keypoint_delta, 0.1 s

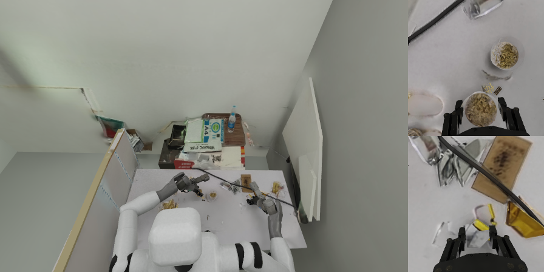R 320 1266 514, -20 83 53, 91 -5 42, 37. L -42 1235 562, 37 90 21, 49 1 -87, 56. Camera 1325, -1 75 66, 100 1 0

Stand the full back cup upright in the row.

R510502503521495518493497498 L513504481492502504506502488
